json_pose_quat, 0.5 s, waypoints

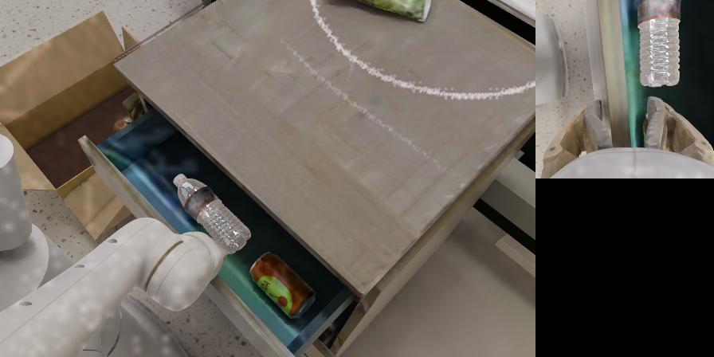R 234 -88 -140, 32 19 -93, 95 -8 31, 47. Camera 105 -381 670, 35 37 -86, 73 -69 0
{"arm": {"position": [0.234, -0.088, -0.140], "rotation": [0.044, 0.709, 0.678, 0.187], "gripper": 0.047}}

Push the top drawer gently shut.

{"arm": {"position": [0.310, -0.088, -0.131], "rotation": [0.173, 0.686, 0.670, 0.227], "gripper": 0.046}}
